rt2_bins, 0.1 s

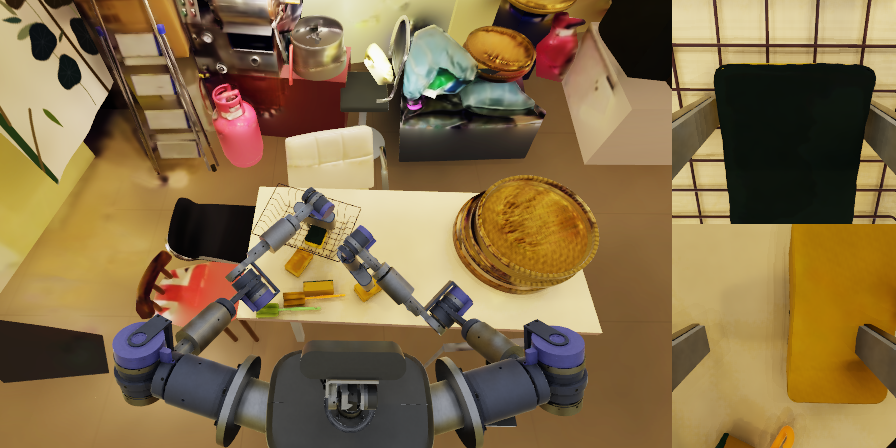R 435 -60 50, 14 -21 -97, -80 -60 1, 90. L 662 111 28, 16 -6 -99, -33 -94 0, 84. Camera -126 22 1391, 51 1 -86, 1 -100 0

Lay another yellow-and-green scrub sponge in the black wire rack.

0 128 128 128 128 128 128 0 128 128 128 128 128 128 16
